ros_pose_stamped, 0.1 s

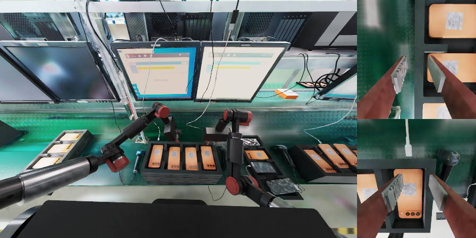R 498 -208 213, 17 0 -99, -2 -100 0, 39. L 531 20 206, -1 -35 -94, -100 -1 1, 32. Base. Head 0 41. Camera 108 -3 789, 73 2 -68, 3 -100 -1
right_pose: {position: {x: 0.4981, y: -0.2085, z: 0.2135}, orientation: {x: -0.996, y: 0.008, z: -0.084, w: 0.001}}
right_gripper: {position: 0.0387}
left_pose: {position: {x: 0.5308, y: 0.0198, z: 0.2056}, orientation: {x: 0.699, y: -0.693, z: 0.121, w: 0.127}}
left_gripper: {position: 0.0316}
base: {forward: 0.0000, left: 0.0000, turn_left: 0.000}
head: {pan: 0.000, tilt: 0.720}

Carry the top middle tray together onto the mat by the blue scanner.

right_pose: {position: {x: 0.4965, y: -0.2139, z: 0.2135}, orientation: {x: -0.997, y: 0.008, z: -0.071, w: 0.000}}
right_gripper: {position: 0.0381}
left_pose: {position: {x: 0.5308, y: 0.0198, z: 0.2057}, orientation: {x: 0.700, y: -0.693, z: 0.121, w: 0.126}}
left_gripper: {position: 0.0304}
base: {forward: -0.0001, left: -0.0001, turn_left: 0.000}
